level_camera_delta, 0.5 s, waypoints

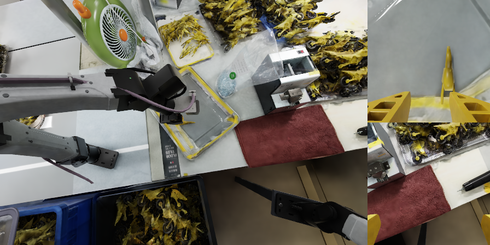R 479 237 93, 12 88 45, 97 -1 -23, 94. L -46 479 167, 40 92 5, 2 4 -100, 35. Camera 540, -7 96 26, 100 7 0

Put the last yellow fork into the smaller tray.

R500500500500500500501 L491503479499499500501
